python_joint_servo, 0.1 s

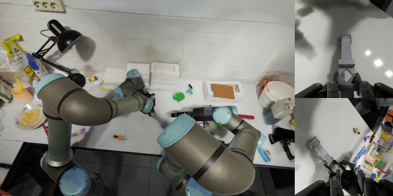R joints 46 -94 130 -80 -43 -85, 388 -181 171, 15 87 -46, -43 48 76, 34. L joints 56 -63 107 -132 -119 -84, 465 -47 43, -31 -38 -87, -78 63 0, 31. Camera -96 -38 1053, 56 2 -83, 6 -100 2
right.servo_j([0.807, -1.648, 2.274, -1.395, -0.747, -1.481])
right.gripper.move(0.034)
left.servo_j([0.974, -1.105, 1.874, -2.309, -2.084, -1.468])
left.gripper.move(0.031)

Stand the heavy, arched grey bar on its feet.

left.servo_j([0.974, -1.099, 1.876, -2.316, -2.084, -1.468])
left.gripper.move(0.000)
